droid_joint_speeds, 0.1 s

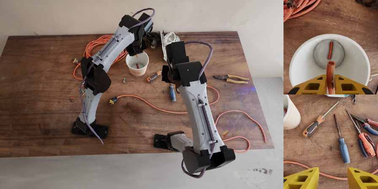R joints 20 74 82 -73 9 18, 277 -156 254, 45 -1 -89, 0 -100 1, 33. L joints -27 131 136 -84 -10 -56, 437 41 166, 24 8 -97, 49 -87 5, 7. Camera -46 -70 826, 35 5 -94, 16 -99 0

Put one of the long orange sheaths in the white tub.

[0.00, 0.00, 0.00, 0.00, 0.00, 0.00, 0.64, -0.01, -0.11, -0.73, 0.60, -0.01, -0.01, 1.00]
